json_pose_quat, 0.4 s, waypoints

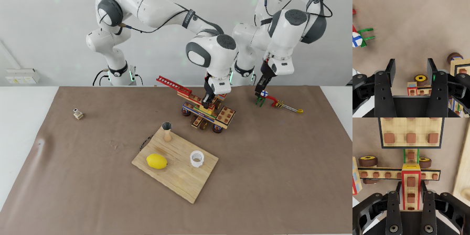R 423 110 154, -4 -4 -100, 84 -55 -1, 36. L 400 342 220, 0 0 -100, 77 -64 0, 49. Camera 1043 -50 897, -59 1 -81, 1 100 1
{"right": {"position": [0.423, 0.110, 0.154], "rotation": [0.009, 0.879, 0.477, -0.029], "gripper": 0.036}, "left": {"position": [0.400, 0.342, 0.220], "rotation": [0.000, -0.905, -0.426, 0.002], "gripper": 0.049}}

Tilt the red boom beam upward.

{"right": {"position": [0.423, 0.111, 0.153], "rotation": [0.008, 0.877, 0.480, -0.023], "gripper": 0.049}, "left": {"position": [0.401, 0.342, 0.220], "gripper": 0.050}}
